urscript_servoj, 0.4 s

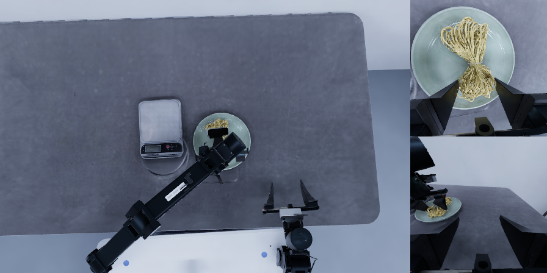R joints -1 2 2 -14 -3 -3, 236 -300 114, 97 4 -25, 6 -100 4, 88. L joints -52 140 128 -60 -5 -54, 357 -109 38, 23 -17 -96, 5 -98 19, 72. Camera 228 -41 1341, 14 0 -99, -3 -100 0
servoj([-0.0243, 0.0328, 0.0296, -0.2481, -0.0567, -0.0548]) # right
rq_move(0) # right
servoj([-0.9083, 2.4451, 2.2417, -1.0512, -0.0884, -0.9401]) # left
rq_move(44) # left

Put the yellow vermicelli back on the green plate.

servoj([-0.9073, 2.4520, 2.2392, -1.0479, -0.0996, -0.9420]) # left
rq_move(63) # left
